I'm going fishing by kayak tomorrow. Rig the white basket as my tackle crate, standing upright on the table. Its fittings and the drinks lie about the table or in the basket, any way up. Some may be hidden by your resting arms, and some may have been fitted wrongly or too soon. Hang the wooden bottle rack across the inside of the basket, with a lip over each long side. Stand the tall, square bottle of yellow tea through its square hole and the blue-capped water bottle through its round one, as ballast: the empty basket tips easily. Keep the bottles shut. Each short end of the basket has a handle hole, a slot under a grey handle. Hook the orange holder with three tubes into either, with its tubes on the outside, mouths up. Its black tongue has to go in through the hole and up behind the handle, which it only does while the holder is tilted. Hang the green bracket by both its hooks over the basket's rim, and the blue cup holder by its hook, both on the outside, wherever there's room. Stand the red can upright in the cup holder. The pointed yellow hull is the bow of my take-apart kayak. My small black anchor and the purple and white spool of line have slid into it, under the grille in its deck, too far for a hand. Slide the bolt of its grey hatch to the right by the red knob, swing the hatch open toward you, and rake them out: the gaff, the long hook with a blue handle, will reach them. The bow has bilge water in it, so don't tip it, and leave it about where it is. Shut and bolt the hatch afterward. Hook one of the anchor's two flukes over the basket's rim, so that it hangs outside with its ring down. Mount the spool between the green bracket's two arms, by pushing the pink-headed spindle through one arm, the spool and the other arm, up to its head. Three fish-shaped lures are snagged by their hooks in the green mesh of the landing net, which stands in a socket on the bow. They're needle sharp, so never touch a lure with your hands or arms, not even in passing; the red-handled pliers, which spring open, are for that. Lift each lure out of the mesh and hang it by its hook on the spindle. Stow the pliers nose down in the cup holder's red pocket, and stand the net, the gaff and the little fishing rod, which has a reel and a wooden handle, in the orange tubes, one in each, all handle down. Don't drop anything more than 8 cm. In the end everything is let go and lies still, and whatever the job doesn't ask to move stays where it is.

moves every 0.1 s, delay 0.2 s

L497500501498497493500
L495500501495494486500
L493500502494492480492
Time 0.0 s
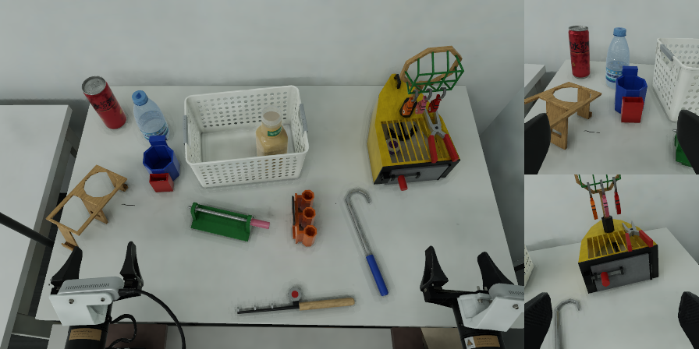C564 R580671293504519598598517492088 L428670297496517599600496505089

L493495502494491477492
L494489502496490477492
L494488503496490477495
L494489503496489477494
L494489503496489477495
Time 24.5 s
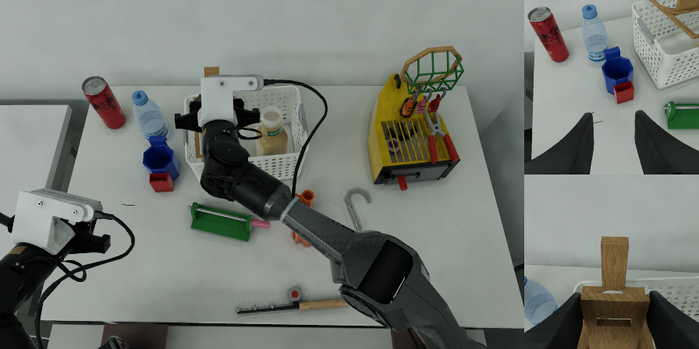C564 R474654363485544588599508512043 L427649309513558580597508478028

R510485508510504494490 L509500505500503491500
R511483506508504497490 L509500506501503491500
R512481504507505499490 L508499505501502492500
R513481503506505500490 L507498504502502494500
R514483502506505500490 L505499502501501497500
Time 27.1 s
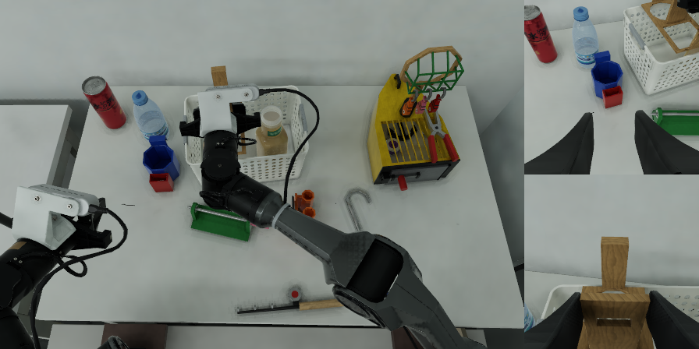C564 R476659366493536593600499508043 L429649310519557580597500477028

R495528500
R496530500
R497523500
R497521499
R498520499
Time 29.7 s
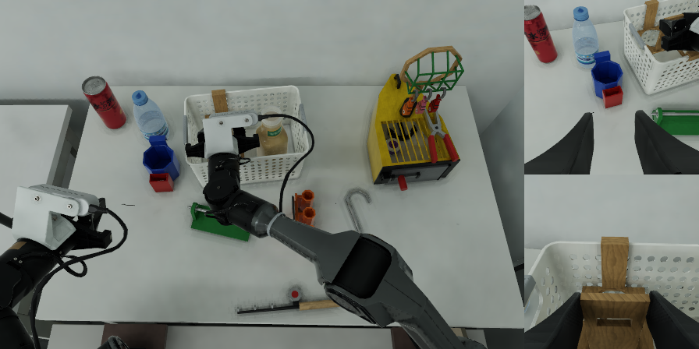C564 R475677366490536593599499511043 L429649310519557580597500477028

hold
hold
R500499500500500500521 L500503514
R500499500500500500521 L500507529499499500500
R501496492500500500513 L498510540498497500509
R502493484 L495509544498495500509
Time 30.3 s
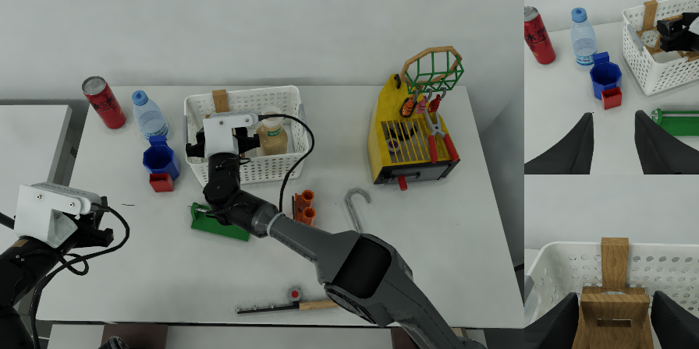C564 R475677366490536593599499511056 L430650312520557579597500475028

R503490477 L494506545499495502500
R501492481 L494500531501496502500
R502486484502500501500 L495498531502496503505
R504481485 L495498535502497504505
R507476485503500500500 L495499542501497504500
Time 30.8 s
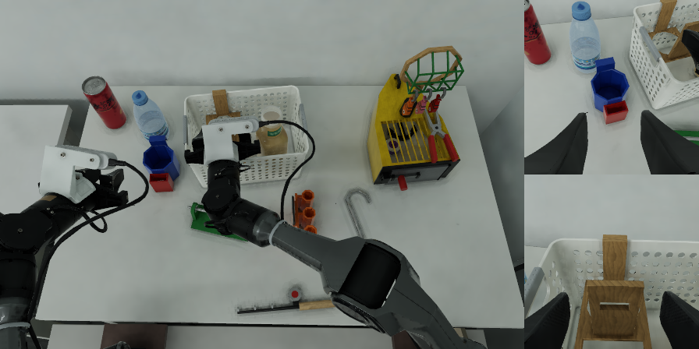C564 R475674360490536593599499511062 L430657328519562576598495479037

R505482489 L494496530502497504500
R508480494503500499500 L494495530503497505506
R511477498503500499500 L495494535503497505506
R514472500503501498500 L494495542503497505500
R512479502503501498500 L494491531504498505500
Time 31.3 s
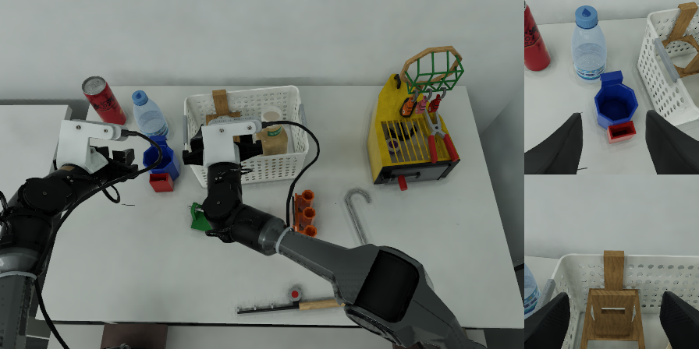C564 R477664356490532594599500511062 L431663343517566573598494483046

R520480505502502497500 L494489530504498505505
R527479507500503496500 L494488533505498506505
R533476509500504495500 L494489540505498506500
R526483507500504496500 L494486530505498506500
R528489507499504496500 L494483526506499506500
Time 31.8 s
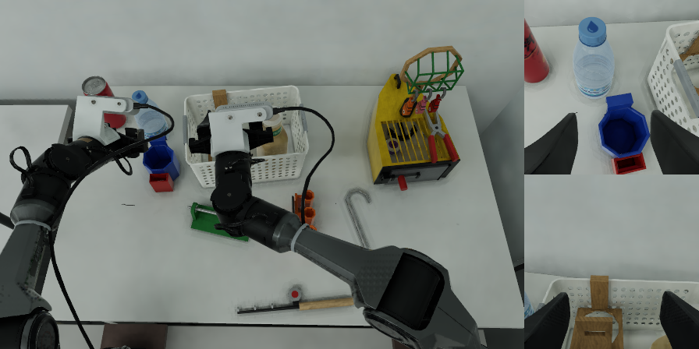C564 R484651357492529595600497509062 L431669357514569571599493487050

R532492507497504495500 L494480526506499506500
R538490508496504494500 L493479530507499506500
R530494507497503495500 L493477523507499506500
R531497506496503495500 L494475518508499506500
R533500505495503494500 L494473516508500506500
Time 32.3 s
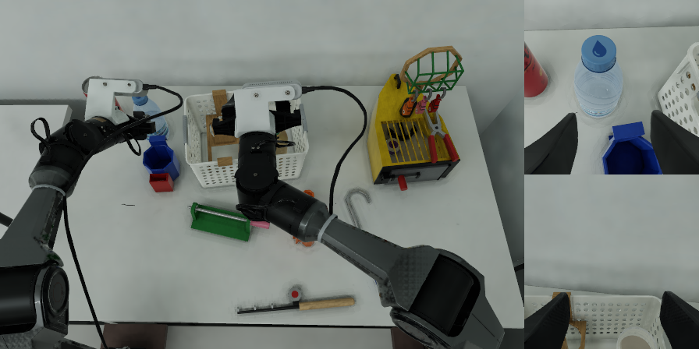C564 R496643359499530595600493503062 L431673367512572569599493489050

R538500506494504493500 L494472518508500507500
R529502506495503495500 L494471514508500507500
R529504504494502495500 L495470508508500506500
R532506503493502494500 L495468504509501506500
R538507503492502493500 L495467503509501506500
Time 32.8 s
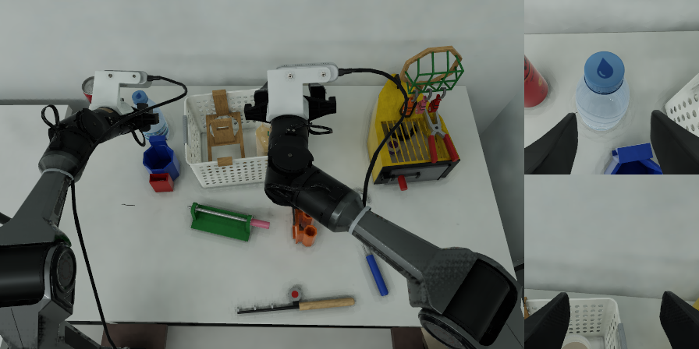C564 R511638360508534594599488496062 L431676373511573568599494491050

R527507503494501495500 L495466503509501506500
R527509502493501495500 L495466503509501506500
R529511501492501495500 L496469502509501505500
R535512500490501495500 L497476502507501503500
R525512501492500496500 L498486502504500502500
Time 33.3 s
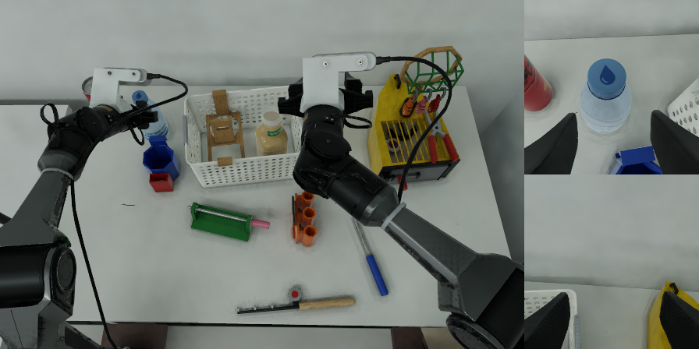C564 R526636359516541590598482491062 L430673373509571570599497490050

R525514499492499496500 L498495501
R527516497491499496500
R532517496489499496500
R522516499491498497500
R521517497491498498500
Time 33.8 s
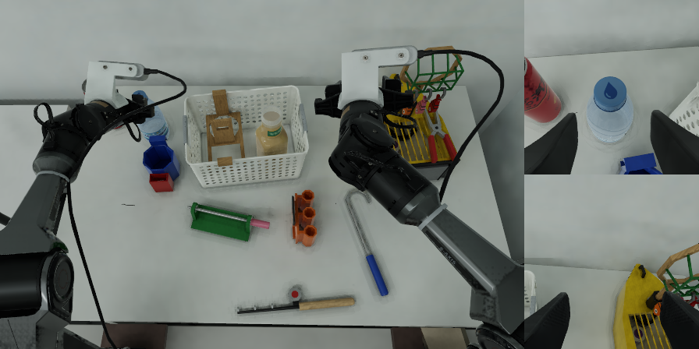C564 R544636355523551583596476488062 L430668374508568573599500490050

R523519495490497498500
R529520492489497498500
R519518496491497499500
R518520494491497500500
R519522492490496501500
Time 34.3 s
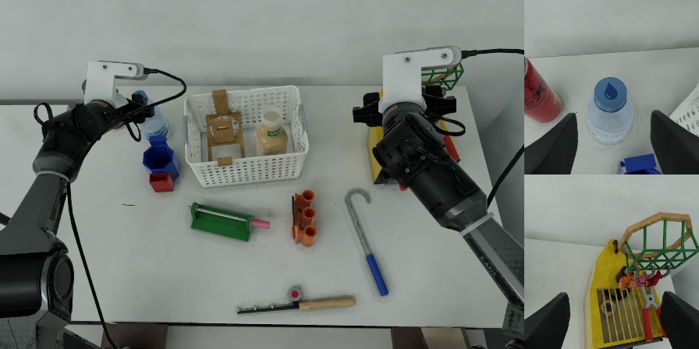C564 R558637349526560576595472489062 L430668374508568573599499490050

R524524488488496501500
R515521494491496501500
R513521492491495503500
R514523489491494504500
R518525484490493505500
